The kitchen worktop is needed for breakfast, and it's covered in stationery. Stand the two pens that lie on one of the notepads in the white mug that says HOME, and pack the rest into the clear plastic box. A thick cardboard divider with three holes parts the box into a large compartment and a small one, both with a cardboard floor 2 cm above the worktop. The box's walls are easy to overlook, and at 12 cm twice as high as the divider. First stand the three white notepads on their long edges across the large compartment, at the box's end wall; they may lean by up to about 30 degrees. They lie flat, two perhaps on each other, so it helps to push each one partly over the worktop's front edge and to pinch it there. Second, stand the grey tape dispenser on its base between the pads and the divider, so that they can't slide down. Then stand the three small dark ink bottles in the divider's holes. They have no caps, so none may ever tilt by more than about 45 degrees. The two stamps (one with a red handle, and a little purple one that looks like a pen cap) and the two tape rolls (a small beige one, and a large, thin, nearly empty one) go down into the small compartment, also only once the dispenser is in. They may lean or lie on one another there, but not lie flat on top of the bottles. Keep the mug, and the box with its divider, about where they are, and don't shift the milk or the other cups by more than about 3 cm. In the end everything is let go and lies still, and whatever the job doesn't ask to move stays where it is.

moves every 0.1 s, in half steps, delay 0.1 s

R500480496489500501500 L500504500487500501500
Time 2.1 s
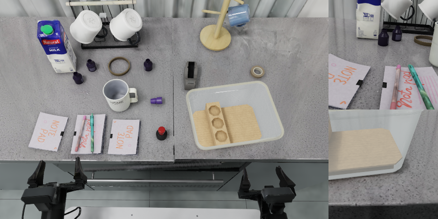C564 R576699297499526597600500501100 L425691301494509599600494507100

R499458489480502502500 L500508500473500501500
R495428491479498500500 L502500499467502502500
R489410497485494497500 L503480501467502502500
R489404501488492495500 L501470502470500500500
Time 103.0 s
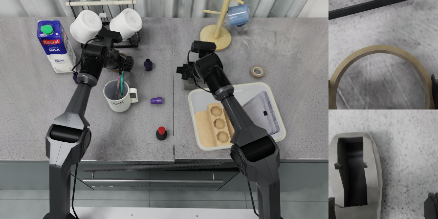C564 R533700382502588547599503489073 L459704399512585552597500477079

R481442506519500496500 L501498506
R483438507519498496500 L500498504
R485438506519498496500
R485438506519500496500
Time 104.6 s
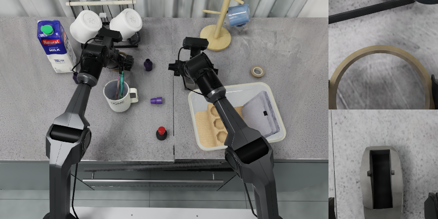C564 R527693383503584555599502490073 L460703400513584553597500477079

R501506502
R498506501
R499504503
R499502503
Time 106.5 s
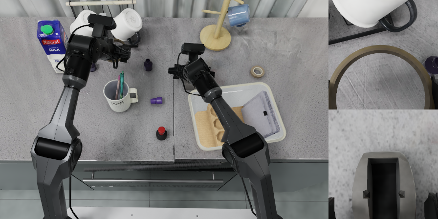C564 R527706389502583555600502493074 L461674389515578561597500476079

R507502505 L505454447
R506502503499500498495 L503462443
R506502503499500498495 L502470435
R504500503500500500492 L503472423
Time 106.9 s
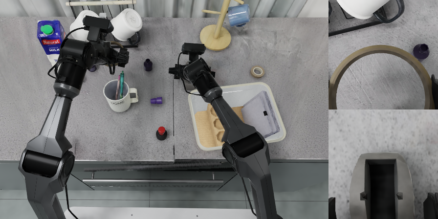C564 R528707389502583555600502493071 L461666378516578561597499475079

R503498501500500500492 L503476448
R500496500500500500492 L500488447
R499498498500500500492 L498502439502502499500
R499498498500500500492 L499508425
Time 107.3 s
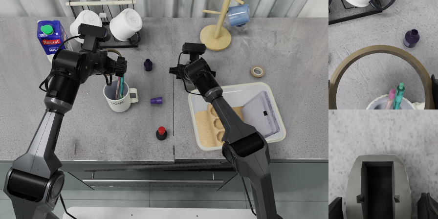C564 R528707389502583555600502493060 L461662367516577562597499475079

R499500498498500501492 L501506449
R499500498498500501492 L500514452498502501500
R499500498500500500492 L497526445
R501502497499502498492 L494536432495504503500
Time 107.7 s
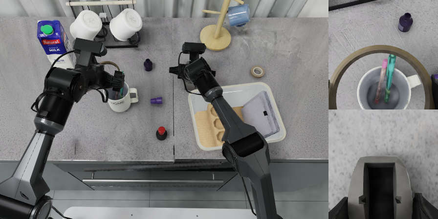C564 R528706390502583556600502493050 L460661355517577562597499474079

R501502497498502501495 L497530454
R501502497498502501495 L497536458
R501502497500502500506 L495546455497502502500
L493558442495502503500
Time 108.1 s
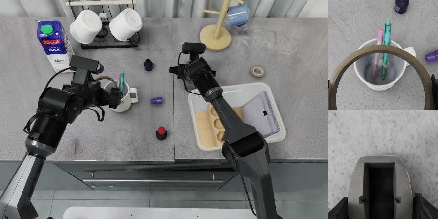C564 R528706390502583556600502493050 L459664344518577561596499473079

L496548463495502503500
L498554467495502503500
L497566465493504504500
L494580457492504502500
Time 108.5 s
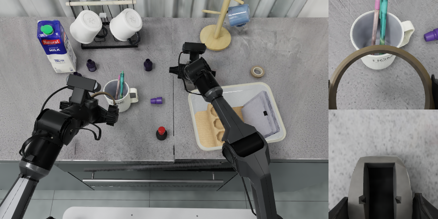C564 R528706390502583556600502493050 L457669334519577561596499472079

L497562474493502504500
L501570486493504504500
L504582491493504504500
L505598488491504505500
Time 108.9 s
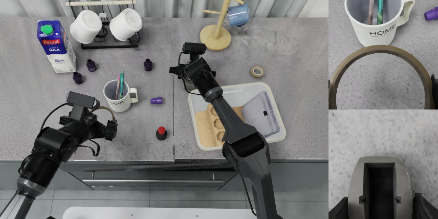C564 R528706389502583556600502492050 L456678327519578560596499471079

L506604494487504505500
L508606502487504505500
L508604509487502505500
L509590511488502507500
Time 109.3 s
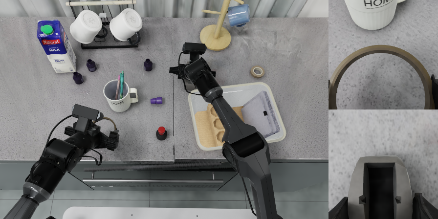C564 R528706389503583556600502492050 L455689324519579558595499470079

L507584508486502508500
L505578504486502508500
L502578503485502506500
L501572502487502505500
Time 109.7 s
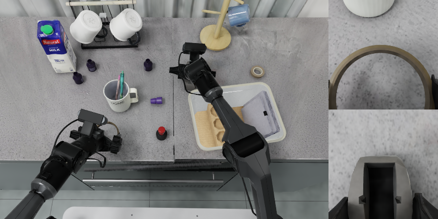C564 R528706389503583556600502492050 L456699324519581556595499469079

L501558502488502507500
L500552500488500507500
L498552501488500507500
L499554498485500506500
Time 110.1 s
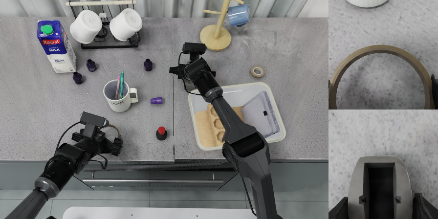C564 R528706389503583556600502492050 L456703324519581555595499469079

L498554497485502506500
L498554497485502506500
L498554497486502508500
L498550497488500507500
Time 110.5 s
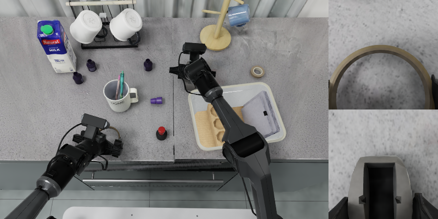C564 R528706389503583556600502492050 L456706323518582554595499469079

L499542498488500507500
L499538498488500507500
L500536500487502505500
L500536500487502505500
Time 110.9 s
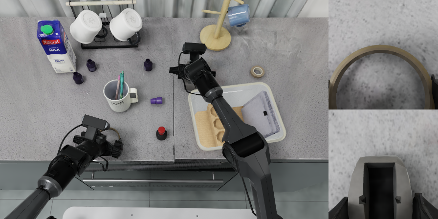C564 R528706389503583556600502492050 L456707323518582554595499469079

L500536500488502507500
L500528500491500505500
L498516501
L498506501
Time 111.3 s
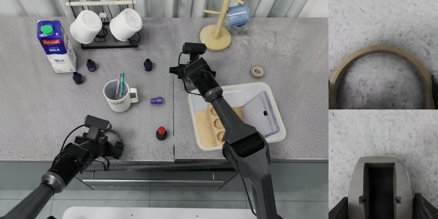C564 R528706389503583556600502492050 L456711323516585550595500469079

hold
hold
hold
R503470498500498500490 L500498500500500500516
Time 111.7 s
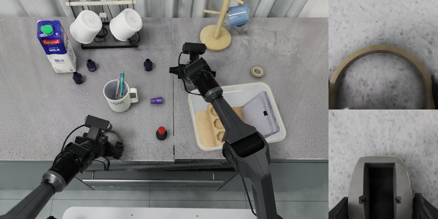C564 R528706389503583556600502492050 L456712323516586549595500469079

R506440494 L500500500500500500516
R506440494502500499490 L500500500500500500511
R511416499509500504490
R515394506517500506490
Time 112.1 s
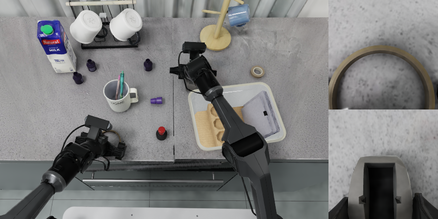C564 R529705388504585552600499494050 L456712323516586549595500469094

R517372506523498508490
R518378508523500508490
R532358500524500507490 L493474495498500501500
R543342490524498507490 L485450490495498503500
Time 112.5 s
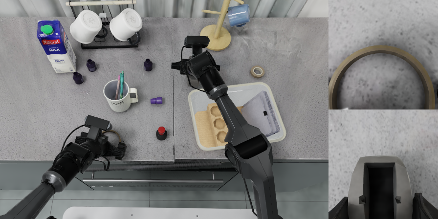C564 R530695388502583556600500496050 L456711323516586549595500469095

R562344463520494503490 L463424500498488501486
R576348439515492498490 L444410511503480498486
R575388426509492495490 L447416525505478497486
R565428424502494495490 L461426533505484497493
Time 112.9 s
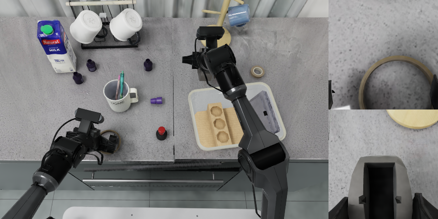C564 R538676381501580560600499500050 L450700325512585551597501476081

R558458428498494497490 L471432539503486498500
R538472453 L482454529502492499500
R535478453499496498490 L483458530500492500500
R537480447499496498490 L481456536502492499500
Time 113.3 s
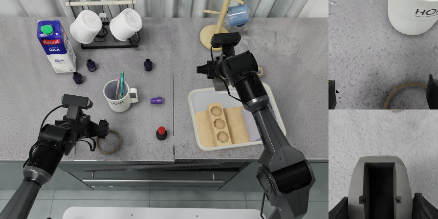C564 R547672369502583556600495504050 L445689332509583555599500483076

R543482437498496497490 L479444544503490498500
R535482455 L485456534503494498500
R532484455500496500490 L483458539503494498491
R532488447500496500490 L478456547504492500491
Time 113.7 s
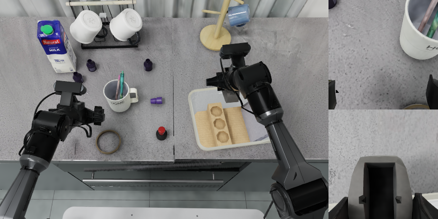C564 R553671358503585553599492507050 L442682339506582557599500489074

R537492438497494499490 L475448558506490499495
R528490457 L481458543506492499500
R527496458498498501490 L475472549506492499493
R528504452496500500490 L469482559506490499493
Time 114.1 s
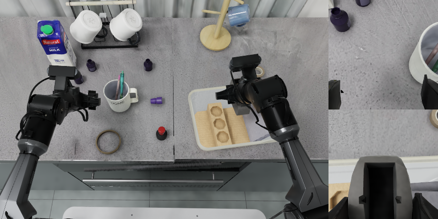C564 R559670347503586551599490511050 L439676348504580560600500493066

R531512444493500499490 L461482570507490501500
R522534469491502500490 L463490573511490499494
R509554495491502500490 L464498575513492499495
R498570517490502503490 L466502579516492500500
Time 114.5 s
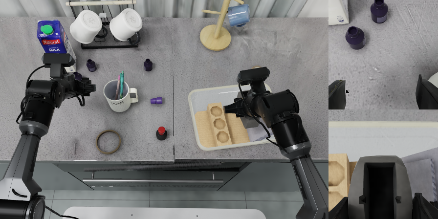C564 R563673337504588547599489512050 L433677359500580560600500500058

R496552525495502503490 L477494554513496499500
R494552531 L476500548513496499494
R494560531503502505490 L474508547512496500494
R495568528503504505490 L471514551512496500500
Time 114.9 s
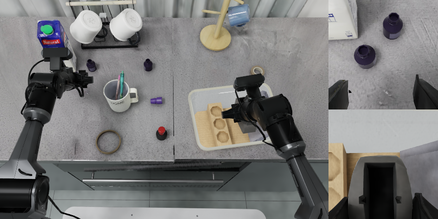C564 R563681337504589545599489513050 L428683369498578562600500503053

R497552527503504505490 L479502537511496499500
R499546523502504503490 L483496528511498499500
R501542522 L487490521511498499500
R502546520499504503490 L486490519509498500500
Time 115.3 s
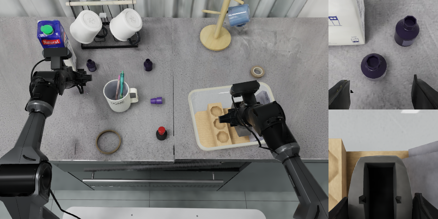C564 R563689337503589545599490513050 L425691375496579561600500506051

R504542519 L488488516509498500500
R502530520498506501490 L492478511509498500500
R504526519498506501490 L497466506511500499500
R503524517497506502490 L497460504512500500500
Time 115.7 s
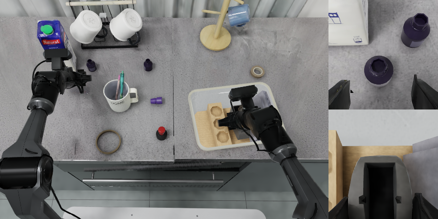C564 R563694337503589545599490513050 L423695377495580560600500507051

R502526515 L498458501512500500500
R502528515 L499458503512500500500
R502528515497504502490 L498458501512500500500
R502526515 L500460500511500499500
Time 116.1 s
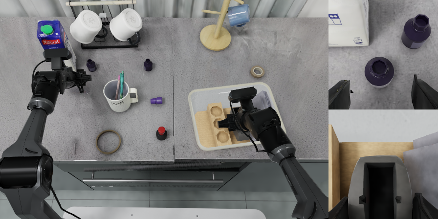C564 R563696336504590544599489513050 L423695377495579561600500507051

R503520517 L500466500509500500500
R503516517 L500478500
R502512520 L500490500
R502512520 L500498500
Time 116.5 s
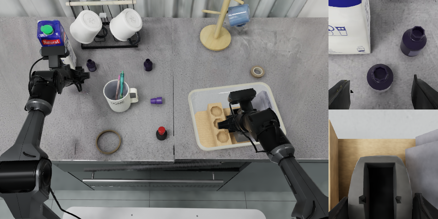C564 R564698336504590543599489513050 L423690378495577564600500507051

R501512518
R501512518
R502506515
R501504511
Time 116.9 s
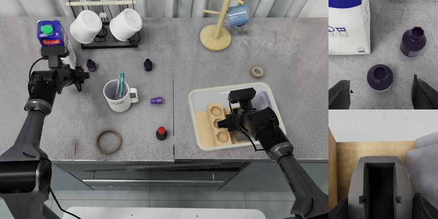C564 R564699337504590543599490512050 L423690378495577564600500507051

R500504504
hold
R501504497
R501504497
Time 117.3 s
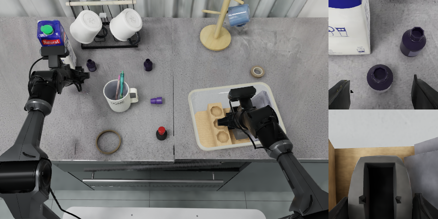C564 R564699339504590543599490511050 L423690378495577564600500507051

R501504497
R501504497
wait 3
R499502498497500499514
R499502498497500499509
R499502498500500500505
hold
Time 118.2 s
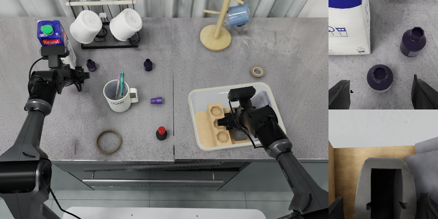C564 R564700339504590543599490511059 L423690378495577564600500507051

hold
hold
R500472488495500498500
R503446477489500497500
R501410481492498498500
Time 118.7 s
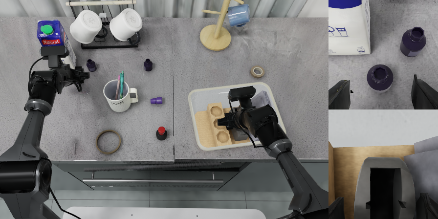C564 R564698338505591541599490511059 L423690378495577564600500507051

R497388490
R469384510506490503500
R447390525515484506500
R428420531516480507508
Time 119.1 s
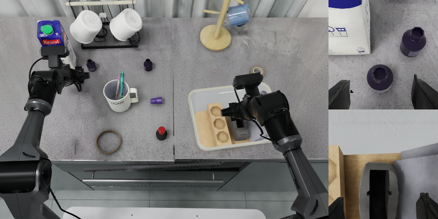C564 R563680340504590543599490512059 L423690378495577564600500507051

R416450531513476507508
R414468530512476505505
R432480522509480504500
R428482522513480507505
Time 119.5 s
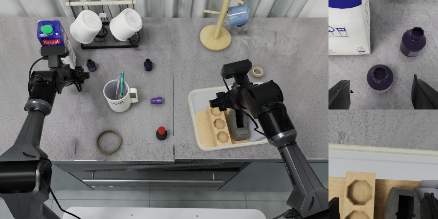C564 R551672345496587549597492522066 L423690378495577564600500507051

R418484525517478509500
R406482529520474512500
R419482527519478510500
R418484521519478510500
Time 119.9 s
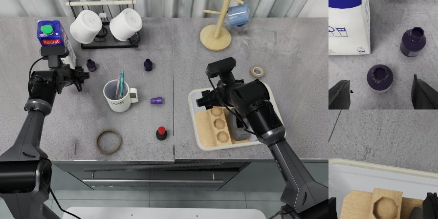C564 R540672348488584553595493532071 L423690378495577564600500507051

R410486516519476510500
R400488514520474512500
R419490511518480511500
R418494505516480512506
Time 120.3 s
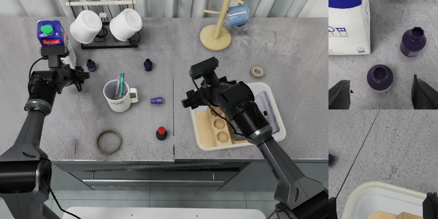C564 R528672350479579557591494542071 L423690378495577564600500507051

R412498499517478514506
R402498497518474515500
R420494497514480513500
R420494492514480513500
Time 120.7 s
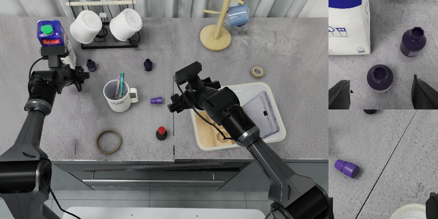C564 R518675350471576559587495549076 L423690378495577564600500507051

R414494486517478514500
R405496482519476517500
R423492486516480516500
R423490481516482516505
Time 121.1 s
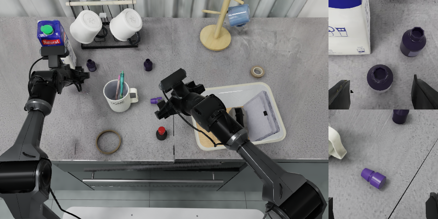C564 R506678349463572558581495558076 L423690378495577564600500507051

R419490474517480518505
R410492470518478520500
R427486477514482517500
R428486474514482517500
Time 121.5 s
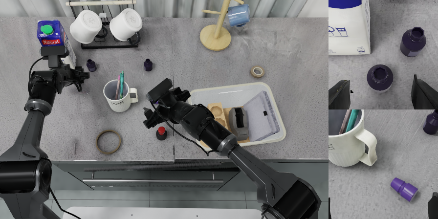C564 R494682344453567557575496567080 L423690378495576564600500507051

R424486467515482519500
R414490461517478522500
R430484468514484522500
R432484465514484522507
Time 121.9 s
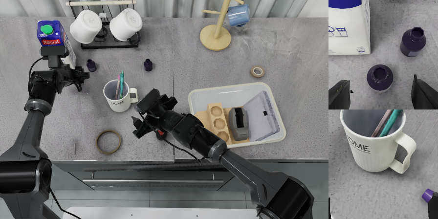C564 R483686339444563554568497573080 L423690378495576564600500507051

R430482457515482523507
R423486452516480525500
R437480462514484522500
R442486462512486521506
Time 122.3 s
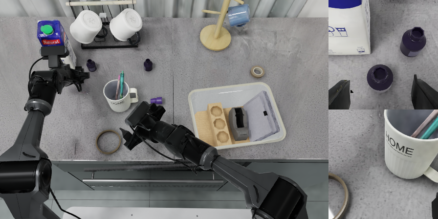C564 R474691332436558551561497580087 L423690378495576564600500507051

R443490456512486521506
R444494453511486524500
R449490458510488522500
R461490467507490521508
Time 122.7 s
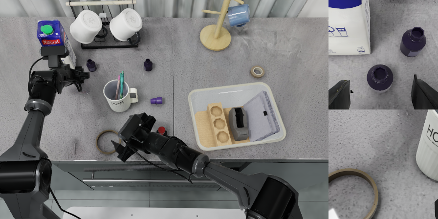C564 R467696325431554547555498584092 L423690378495576564600500507051

R472488474507492517508
R480486481506494515500
R482484485505496513500
R482478487505496513500
